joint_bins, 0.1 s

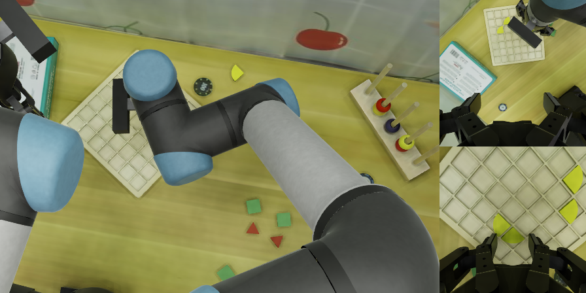R joints -150 -66 115 -140 -90 290, 393 153 28, 0 0 -100, 99 17 0, 44. L joints -188 -115 114 -89 -91 34, 325 314 331, 0 -2 -100, -67 -74 1, 85. Camera 138 15 1012, 23 3 -97, 13 -99 0

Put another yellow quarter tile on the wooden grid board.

128 127 128 130 128 127 140 128 128 128 128 128 128 255
